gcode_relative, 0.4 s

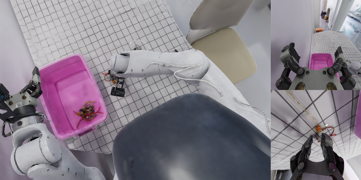R 471 9 17, 11 18 -98, 53 82 21, 27. L 472 289 490, 99 0 -12, 0 -100 0, 121. Camera 186 25 1043, 16 -8 -98, -43 -90 0

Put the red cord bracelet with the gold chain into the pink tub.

T1 G91 G1 X-0.1 Y-0.1 Z-4.3 A0.2 B-0.3 C-0.2 S0.0
